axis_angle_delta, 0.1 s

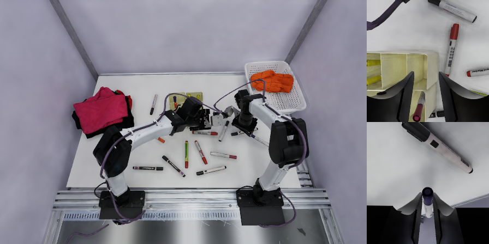R 296 -295 75, 3 -12 -99, 82 -57 9, 14. L 327 -56 149, 39 -63 -67, -89 -7 -45, 37. Camera -160 16 970, 51 1 -86, 0 -100 -2

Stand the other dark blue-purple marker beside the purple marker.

right position: 2.0 5.7 7.6; rotation: 0.44 -0.86 -0.25 24.3; gripper: 0.0
left position: -6.7 0.0 -1.3; rotation: 0.71 -0.10 -0.70 27.5; gripper: 4.4
